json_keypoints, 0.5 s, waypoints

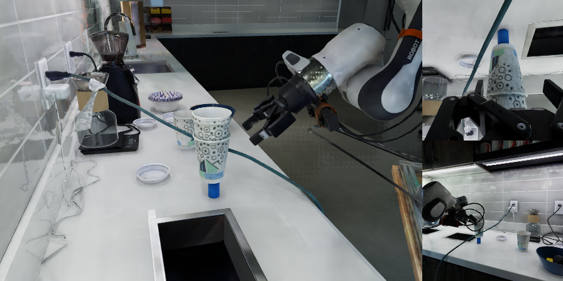R 488 255 160, 67 35 -65, -46 89 -1, 84. Camera 299 943 443, 35 -85 -39, -93 -38 0
{"arm": {"points": [406.8, 213.0, 238.7, 511.6, 208.7, 160.6, 463.4, 300.8, 160.0]}}

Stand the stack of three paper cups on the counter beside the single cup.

{"arm": {"points": [470.2, 243.6, 196.4, 577.8, 240.0, 122.2, 530.4, 332.6, 121.9]}}
